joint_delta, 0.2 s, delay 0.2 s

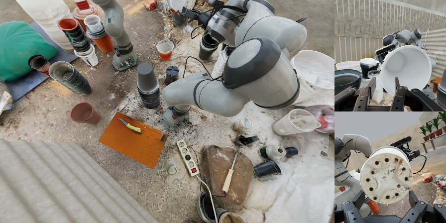R joints 78 -45 -53 -155 81 134 -107, 329 17 424, -5 100 0, 91 5 -41, 87. L joints -37 -13 51 -135 -68 78 125, 400 179 452, -17 -99 0, -98 17 2, 40. Camera -281 -524 863, 23 28 -93, 76 -64 0

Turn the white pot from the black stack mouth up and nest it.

R500500500500500500500487 L481484457479463558493499
